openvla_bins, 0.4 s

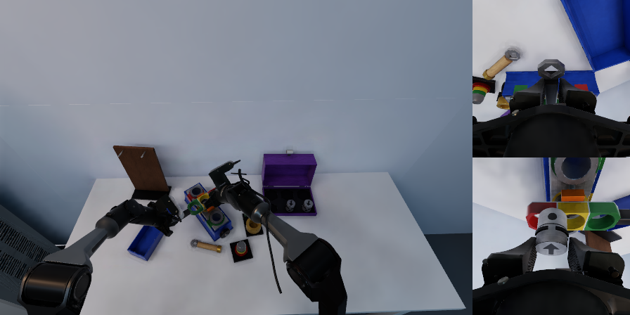R -70 132 871, -36 13 92, -81 45 -38, 35. L -232 230 876, 39 34 86, -61 -60 51, 18. Camera 916, 0 -67 -74

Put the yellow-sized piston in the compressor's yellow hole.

102 132 143 118 132 119 60 128 128 128 128 128 128 0
